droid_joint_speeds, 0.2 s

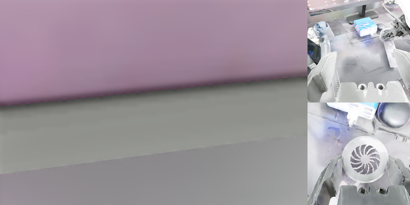R joints -58 8 49 29 87 38 -66, 317 97 58, 56 15 -81, 28 -96 1, 61. L joints 18 23 72 -37 -17 49 -84, 174 274 184, 89 -38 -25, -38 -92 3, 84. Camera 636 -47 394, -82 19 -54, 23 97 0

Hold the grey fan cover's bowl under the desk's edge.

[0.48, -0.45, 0.05, -1.01, -0.11, -0.15, 0.23, 0.76, 0.01, 0.05, -0.13, 0.16, -0.16, 0.42, -0.15, 0.00]
